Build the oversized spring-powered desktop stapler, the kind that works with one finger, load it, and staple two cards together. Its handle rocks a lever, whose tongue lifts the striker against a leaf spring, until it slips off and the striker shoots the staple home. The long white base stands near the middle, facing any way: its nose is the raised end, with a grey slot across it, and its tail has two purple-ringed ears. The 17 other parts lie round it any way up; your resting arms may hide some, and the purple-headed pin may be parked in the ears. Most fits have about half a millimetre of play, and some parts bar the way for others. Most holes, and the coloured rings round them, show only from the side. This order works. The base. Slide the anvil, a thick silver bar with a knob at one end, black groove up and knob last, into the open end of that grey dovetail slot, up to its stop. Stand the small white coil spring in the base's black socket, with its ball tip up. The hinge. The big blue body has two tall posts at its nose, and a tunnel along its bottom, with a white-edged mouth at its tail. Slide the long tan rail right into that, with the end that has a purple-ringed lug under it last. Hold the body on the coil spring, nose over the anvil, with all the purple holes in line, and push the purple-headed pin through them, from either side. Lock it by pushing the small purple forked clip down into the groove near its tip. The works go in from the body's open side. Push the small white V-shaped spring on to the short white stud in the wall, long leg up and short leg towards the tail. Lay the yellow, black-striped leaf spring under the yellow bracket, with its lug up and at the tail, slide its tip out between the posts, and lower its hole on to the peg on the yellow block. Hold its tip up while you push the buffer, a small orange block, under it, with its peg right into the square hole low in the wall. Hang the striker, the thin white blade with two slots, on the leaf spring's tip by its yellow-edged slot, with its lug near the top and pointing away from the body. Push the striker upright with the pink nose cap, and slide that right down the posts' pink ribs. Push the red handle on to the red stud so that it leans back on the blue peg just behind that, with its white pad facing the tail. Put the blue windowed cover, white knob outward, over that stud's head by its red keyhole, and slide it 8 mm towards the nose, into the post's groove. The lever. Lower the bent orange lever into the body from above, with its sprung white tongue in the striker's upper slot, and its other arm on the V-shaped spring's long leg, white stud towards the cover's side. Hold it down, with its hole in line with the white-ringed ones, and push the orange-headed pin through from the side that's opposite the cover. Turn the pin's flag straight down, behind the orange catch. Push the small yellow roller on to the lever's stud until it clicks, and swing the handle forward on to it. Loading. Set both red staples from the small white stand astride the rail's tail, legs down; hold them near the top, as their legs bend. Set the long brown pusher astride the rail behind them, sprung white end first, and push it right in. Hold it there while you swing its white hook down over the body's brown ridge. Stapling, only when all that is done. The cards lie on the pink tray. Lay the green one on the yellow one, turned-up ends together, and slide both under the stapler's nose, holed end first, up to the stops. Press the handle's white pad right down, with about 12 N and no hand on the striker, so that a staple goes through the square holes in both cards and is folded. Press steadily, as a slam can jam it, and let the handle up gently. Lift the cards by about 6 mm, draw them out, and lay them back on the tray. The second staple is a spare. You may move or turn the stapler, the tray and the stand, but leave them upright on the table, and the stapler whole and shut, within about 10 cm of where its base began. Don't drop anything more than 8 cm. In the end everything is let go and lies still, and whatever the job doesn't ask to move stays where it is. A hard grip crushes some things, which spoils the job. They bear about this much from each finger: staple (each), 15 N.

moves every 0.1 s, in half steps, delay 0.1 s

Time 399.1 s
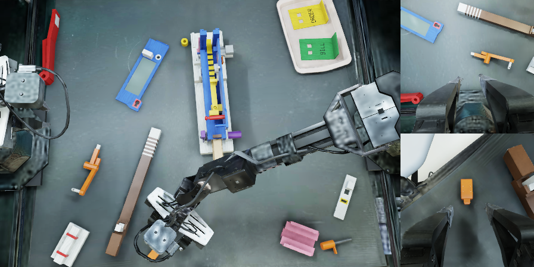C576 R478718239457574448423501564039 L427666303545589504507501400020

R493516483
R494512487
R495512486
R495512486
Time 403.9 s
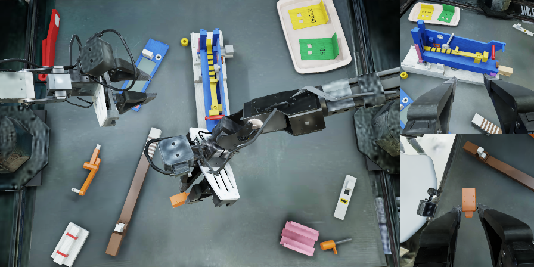C576 R495681262449573453472538588017 L476672320590540519527484405031

R532476566486526491490 L521512500493504477500
R536480567484530488490 L522514491490506474500
R526482557486526491490 L515512492493506480500
R528486561485526489490 L512512481489510478500
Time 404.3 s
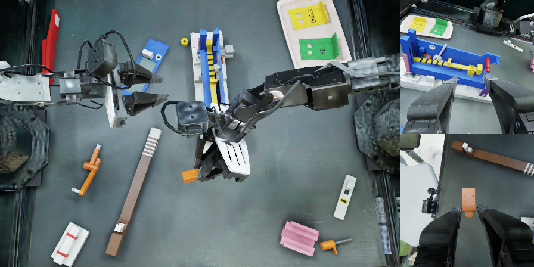C576 R500676272447572455489546588017 L482674318595527514521476405031

R533488567482530486490 L510512472483516475500
R530494573478538485490 L506516462477520475500
R524502572478540485490 L501514456476522476500
R512526546480534486490 L494512449474524480500
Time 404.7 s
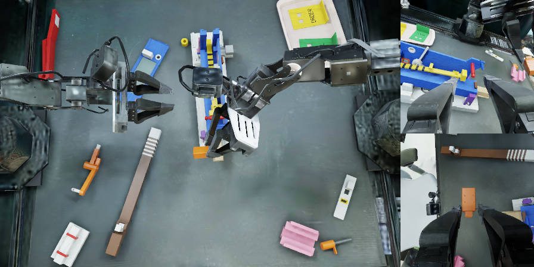C576 R505673282444571457510557582017 L486676312599514501507461408031

R499542525482528489490 L492508449473524481500
R495536512489518494490 L488506468482516489500
R497526508495510494490 L487506474485514492500
R498520507498504494490 L486506472483512493500
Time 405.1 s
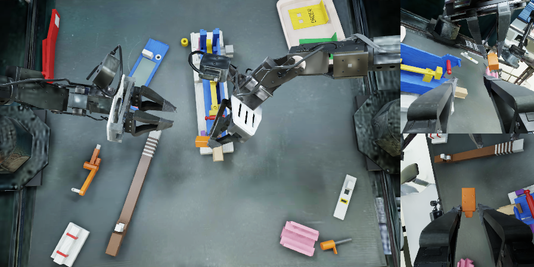C576 R505676284441569459521563575017 L487678304599504488492449414031

R500520506 L486506472483512493500
R498518507 L487504477488510495500
R500518506 L490504480490508498500
R498512504 L493504480490508498500
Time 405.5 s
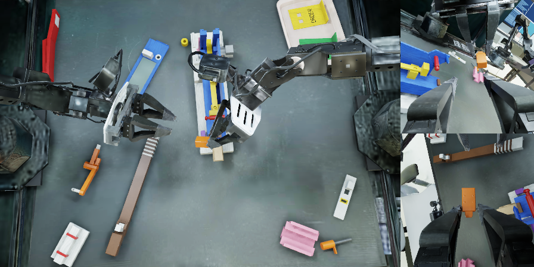C576 R505677284442570459522563575017 L487678300598500481485442420031

R500506506 L494502478490508498500
R500506506 L494500478492508497500
R500502503 L497498479492508497500
L497498484496506498500
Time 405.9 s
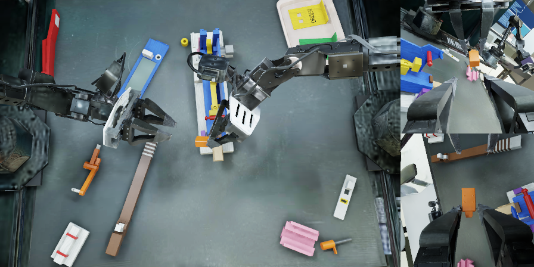C576 R505678284442570459523562575017 L487680297597498477481438424031

L498494491
L496494496
L497494497
L496494498
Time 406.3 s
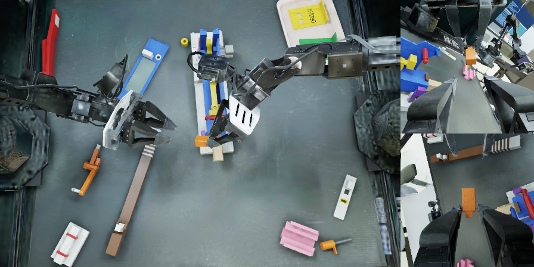C576 R505678285442571459523562575017 L487680296597498476480437425031

L496494498
L496494498
L497494500
L497494500
L497494500
L496498498
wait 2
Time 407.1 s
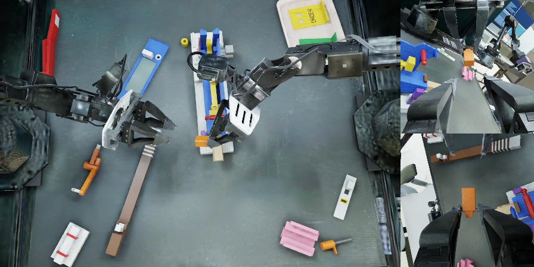C576 R505678285442571459523562575017 L487679296597497476479437425031

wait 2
L513502496499498499500
L529500493499496496500
L539502487
L545502487499498496500
L534502496
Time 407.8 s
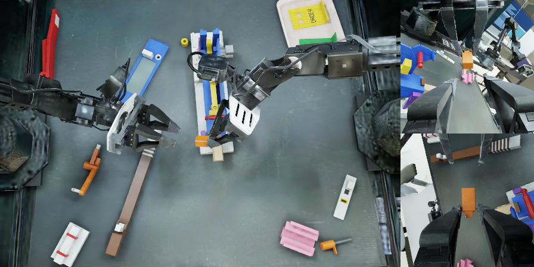C576 R505678285442571459523562575017 L491679294597495477479437425031

L531500496
L531500496
L531500499
L527502494
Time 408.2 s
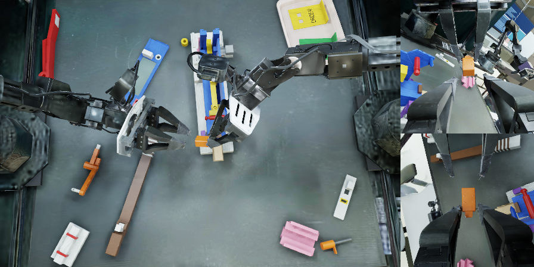C576 R505678285442571459523562575017 L495679293597494478479437425031

L524502497
L524502497
L524504497
L524502497
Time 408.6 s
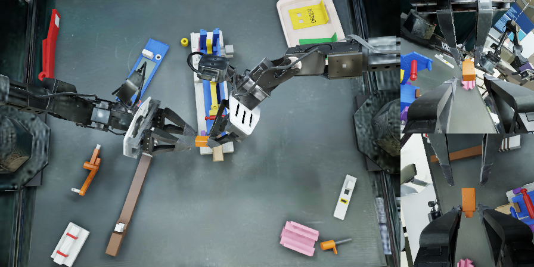C576 R505678285442571459523562575017 L498679292597494478479437425031

L519502497
L513502499
L508502500
L510502502
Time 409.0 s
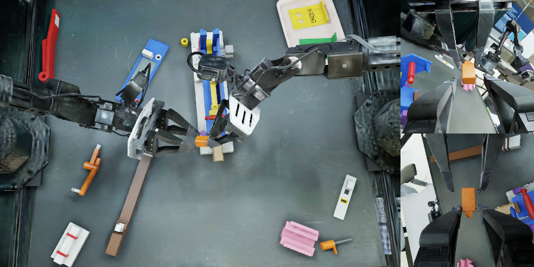C576 R505678285442571459523562575017 L499679292597494478479437425031

L510502502
L508502500
L507500502
L504500502
hold
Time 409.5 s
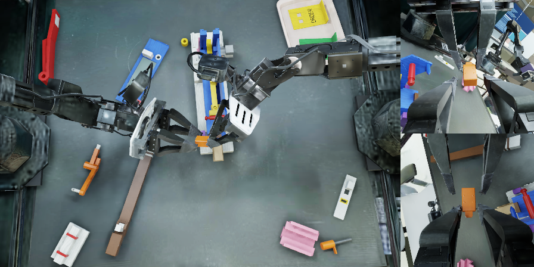C576 R505678285442571459523562575017 L500679292597494478479437425031

hold
hold
hold
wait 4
L500500500500500500469
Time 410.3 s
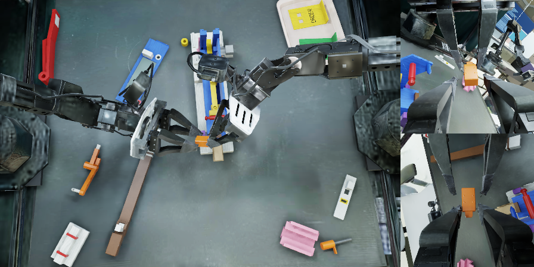C576 R505678285442571459523562575017 L500679292597494478479437425031

L500498500500500500469
L500500500500500500482
L500498500500500500484
L500500500500500500484
L500498500501500499484
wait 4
R500502500500500500514
R500502500500500500513
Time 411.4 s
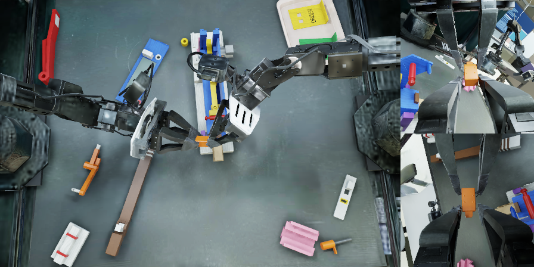C576 R505678285442571459523562575018 L500679292597494478479438424017

R500500500500500500511
hold
R512486508
R525474516
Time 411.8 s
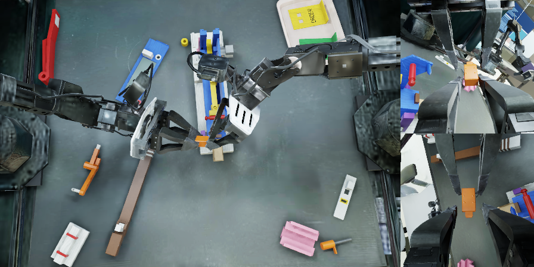C576 R505678284443571459523562575029 L500679292597494478479438424017

R538452528501500501500
R546440534503498503500
R541450528
R535448528507492502500
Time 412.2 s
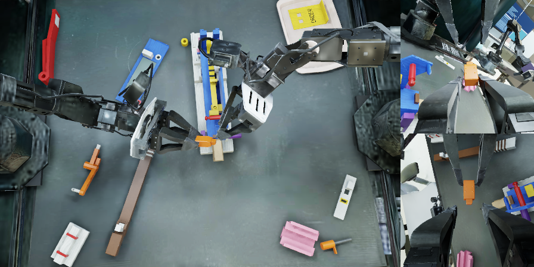C576 R511669289442570459521562576029 L500679292597494478479438424017

R534438529513486502500
R529424533517482504500
R527426543521476505500 L482504519510496502490
R523428549524470506500 L464510535517490504490
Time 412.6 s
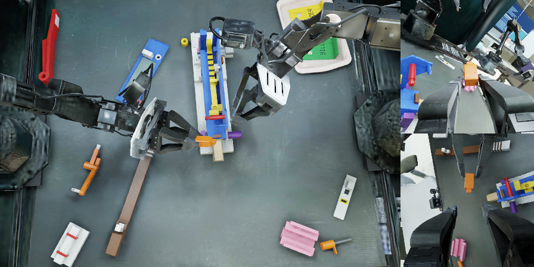C576 R516659294446573459512555582029 L500679292597494478479439424017

R516452539517480504500 L465508533517490504490
R511468533514482504500 L465512550518490505490
R508474533515478502500 L461520561524490506490
R505476536515478502500 L459522571525488507490
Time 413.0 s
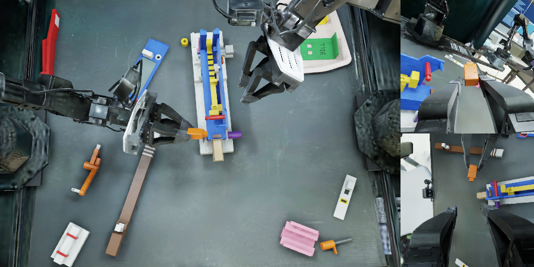C576 R519652301449576460498546589029 L494680300598499482484449416017

R503482540515478502500 L460522576526486509490
R501486540515476502500 L462524574526488509490
R499486538515478502500 L465526574526488509490
R499492538514478501500 L467528577526488511490
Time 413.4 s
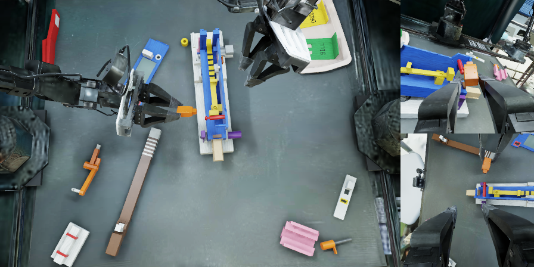C576 R520648309453579461484537592029 L489683313599505489492462408017

R498494540515476502500 L469530576526490511490
R496496538515476502500 L470530575526490511490
R495498539514476501500 L476530578526490511490
R493500541514476501500 L481536581526490514490
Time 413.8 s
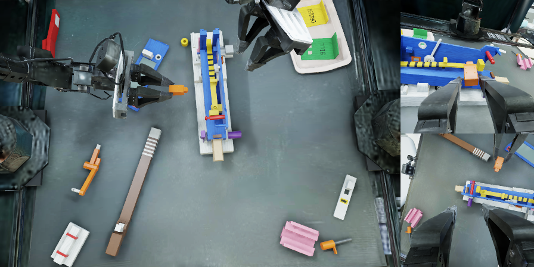C576 R519647316457582462470527591029 L484686326599511496498478402017

R496502538514478501500 L486534577525490513490
R495508539514474501500 L497534578526488514490
R492508542515472502500 L507538577527490516490
R494508538511478501500 L509532564522492515490
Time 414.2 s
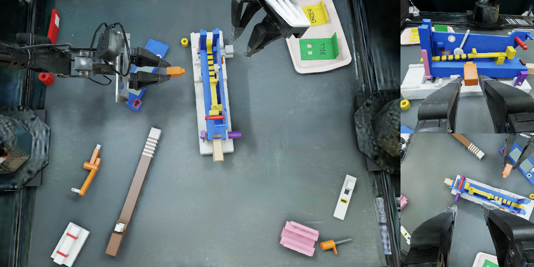C576 R518648323462585463454517587029 L483691339598519503504495400017

R493512544513474499500 L524528551516492512490
R492514548516468499500 L543528536514494509490
R488520553517464501500 L551524521508496506490
R488526556517464501500 L551522506
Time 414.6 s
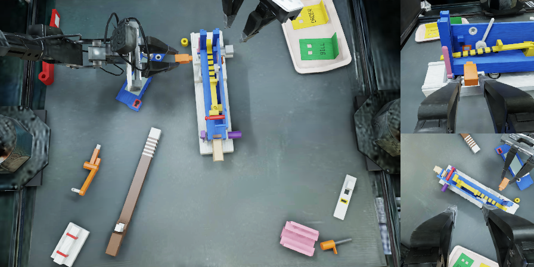C576 R516650332469588465438509578029 L489694346597524509508505400017

R487530554516462499500 L532512503
R487532554516462499500 L514508504
R487540554514462498500 L503502503
R487540554514462498500 L500504503
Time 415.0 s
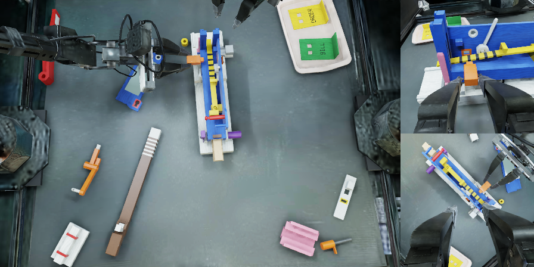C576 R512656342477592467420501561029 L493696346597524508507505400017

R487546552513460499500 L500504503
R487550552511460498500
R487558549510460496500
R489562548510460496500
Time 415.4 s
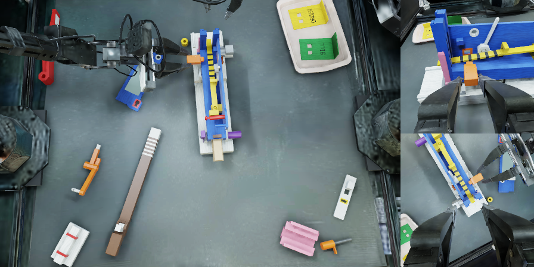C576 R508665352485594470407497538029 L493696346596525509508505400017

R495540531506476498500
R496542528504478499500
R496552528506474498500
R496552525504476496500
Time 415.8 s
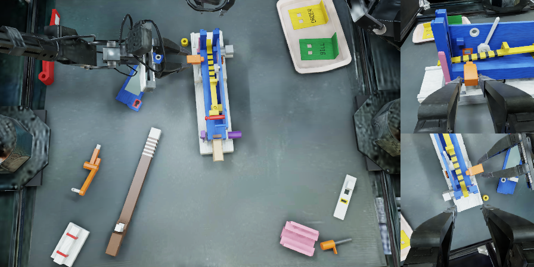C576 R505675357492595471402497520029 L493696347596525509508505400017

R497554521503478497500
R499558514503478497500
R499560511503478497500
R501552504502482496500
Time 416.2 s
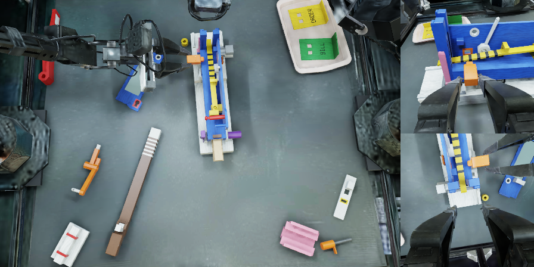C576 R503685361496596473400497506029 L493696347596525509508505400017

R506542500499488496500
R506536495499492496500
R506530492499492496500
R506526492499494496500
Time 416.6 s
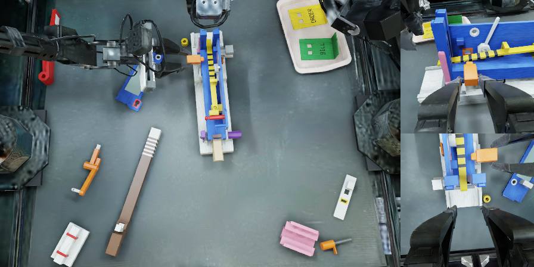C576 R503692363498596473400498500029 L493696347596525509508505400017

R506522489499494496500
R506518489500494497500
R505518488500494497500
R503516489500494497500
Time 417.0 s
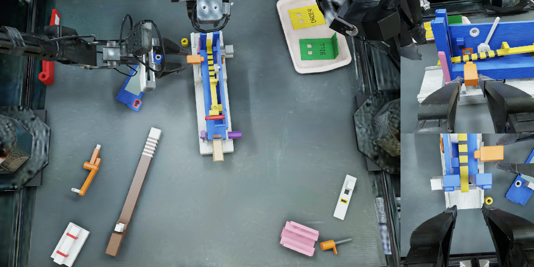C576 R503696362499596474400499497029 L493696347596525509508505400017

R505512488497494497500
R506508489
R506504489
R506502489
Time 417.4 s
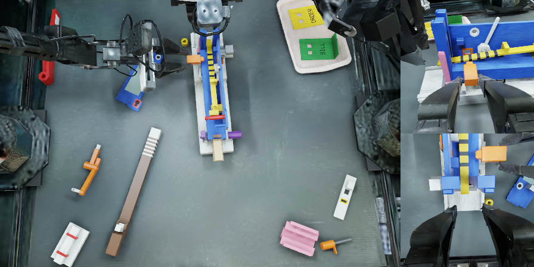C576 R503697362500596474400499496029 L493696347596525509508505400017

R506500489
R503498492
R503496495
R501496499
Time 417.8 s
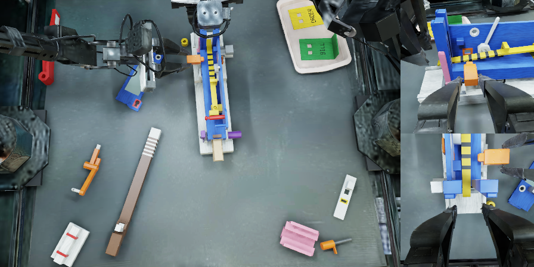C576 R504698361502596473400500495029 L493696347596525509508505400017

R501494499
R500494500
R500492500
R500492500
R499492501
R500494500
R499494501
R499496501
hold
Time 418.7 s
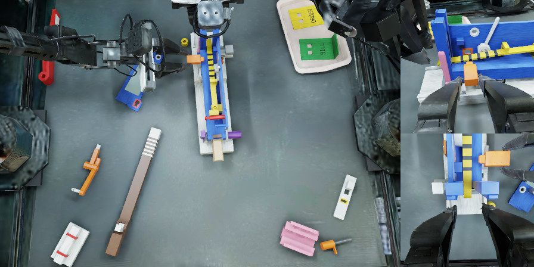C576 R504698361502596472400500495029 L493696347596525509508505400017

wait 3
R500510497
R503516495
R502522490
R503520489
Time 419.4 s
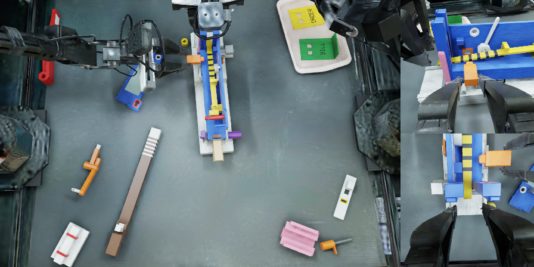C576 R504700360501596473400500495029 L493696347596525509508505400017

R502518490
R502518493
R500518492
R503518495
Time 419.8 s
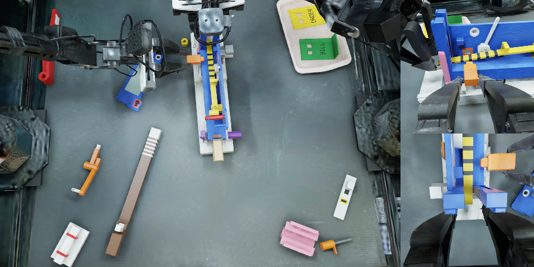C576 R504702359501596473400500495029 L493696347596525509508505400017

R500512494
R502506496
hold
hold
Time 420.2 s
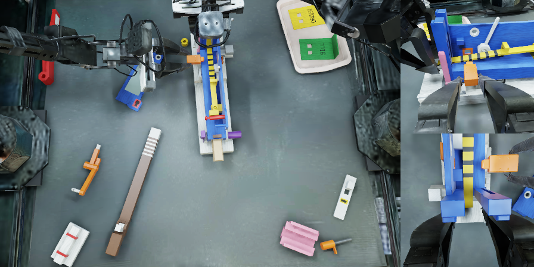C576 R504704359501596473400500495029 L493696347596525509508505400017

hold
hold
R501502499501500499471
R501500499501500499471
R501500501500500500484
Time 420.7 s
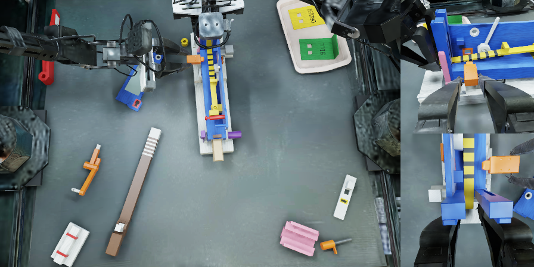C576 R504704359501596473400500495011 L493696347596525509508505400017

R500500500500500500490
R500500500500502500490
R500498500500502500490
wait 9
R500494500506500500490
R500486503510500502490
R499480501514498504490
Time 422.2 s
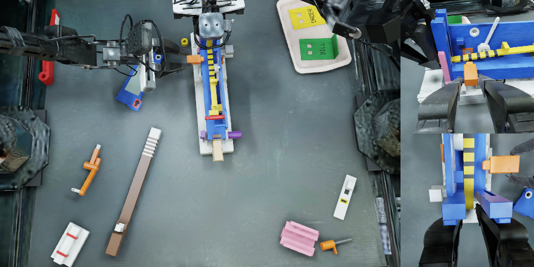C576 R504703359501597475400500495011 L493696347596525509508505400017

R497480500515498502490
R497488500510498502490
R497494500
hold
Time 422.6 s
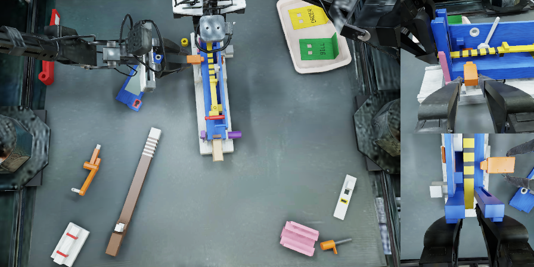C576 R504700359500598481400499495011 L493696347596525509508505400017

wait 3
L506502500
L513502502501500499490
L517506501
L520506498
L521504497
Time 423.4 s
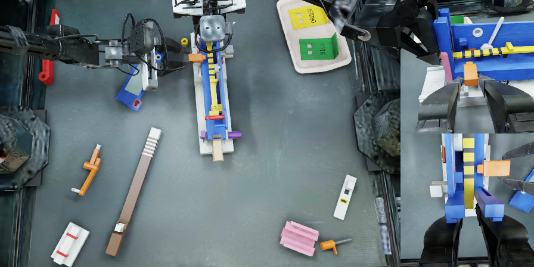C576 R504700359500598481400499495011 L495697348597524510509505401017

L523502496
L517504498
L516504497
L516504497
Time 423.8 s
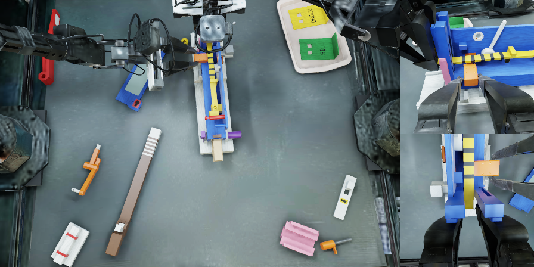C576 R504700359500598481400499495011 L498697348597524510509505401017

L516500497
L510500496
L506502498
L503502497
